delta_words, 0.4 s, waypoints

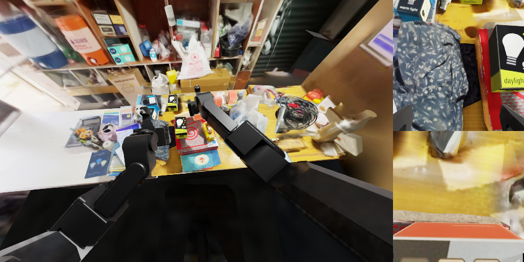R 16 491 420, -9 91 41, 97 -1 25, 81. L -168 406 227, -8 76 65, 99 0 12, 73. Base. Camera 602, 0 86 50, 100 0 0

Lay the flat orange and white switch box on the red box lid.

R left 8 down 7 near 10 close 41 L up 1 tipaway 0 open 1 B500500500
